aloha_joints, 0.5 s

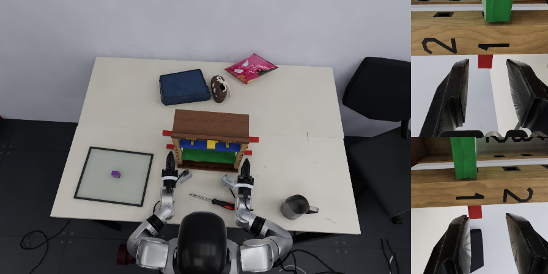R joints -29 -39 57 -20 -35 66 -23, 341 -157 84, 100 -9 2, -2 0 100, 34. L joints -20 29 -34 -9 65 43 1, 364 138 73, 100 2 0, 0 0 -100, 33. Camera -18 10 1096, 42 -1 -91, 3 -100 2
[-0.347, 0.504, -0.600, -0.165, 1.127, 0.742, 0.015, 0.40, -0.511, -0.686, 1.001, -0.347, -0.619, 1.147, -0.404, 0.41]

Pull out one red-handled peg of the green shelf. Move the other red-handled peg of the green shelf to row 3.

[-0.347, 0.504, -0.600, -0.164, 1.127, 0.742, 0.015, 0.41, -0.525, -0.653, 0.977, -0.254, -0.587, 1.099, -0.419, 0.41]
